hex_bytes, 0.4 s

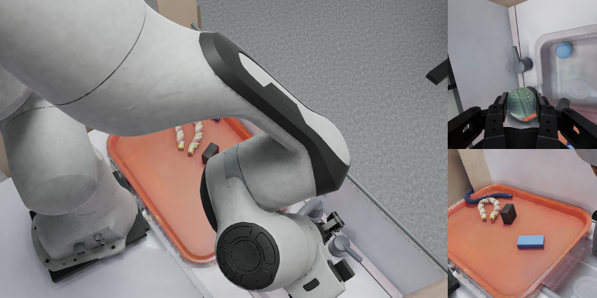R 163 687 213, 43 85 32, -75 53 -40, 35. Camera 845, 0 87 50, 100 0 0

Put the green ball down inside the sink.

8679BC8C16B66E478CFFC
